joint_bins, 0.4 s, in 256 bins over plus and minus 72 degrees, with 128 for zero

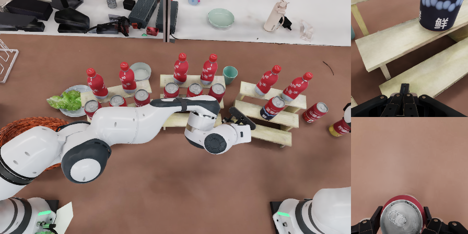R joints -14 12 -25 -144 -23 165 67, 397 -857 88, 4 -31 -95, -99 -14 0, 67. L joints -52 77 -35 -50 87 147 -69, 383 -324 72, 50 -51 -70, -71 -70 0, 0. Camera -4 12 938, 44 -5 -90, 0 -100 5

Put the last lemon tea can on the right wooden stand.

132 111 128 123 120 115 129 77 128 129 128 129 128 128 128 0
